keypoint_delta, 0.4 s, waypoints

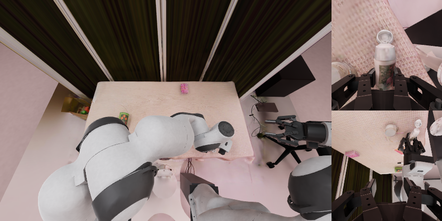R 481 535 143, -80 53 28, -30 4 -95, 50. L 261 793 99, 5 100 -7, -54 -3 -84, 23. Camera 834, 0 92 40, 100 1 0

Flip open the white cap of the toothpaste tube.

R500501500500500503498499494 L510511496518500521495498482
